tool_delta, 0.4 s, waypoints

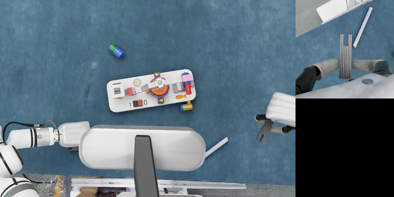R 348 902 55, -26 86 -43, -86 -1 50, 17, tips -1 96 120, -16 113 149, -14 79 81, -30 80 71, -46 83 61. L -226 1112 -2, 13 87 -47, 97 0 25, 13, tips -2 94 118, 21 109 144, 18 80 82, 34 81 71, 54 79 71. Camera 1120, 0 99 15, 100 0 0

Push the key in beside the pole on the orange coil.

R500500500500500500483t500500501i500499500l500500500 L501499498500500500487
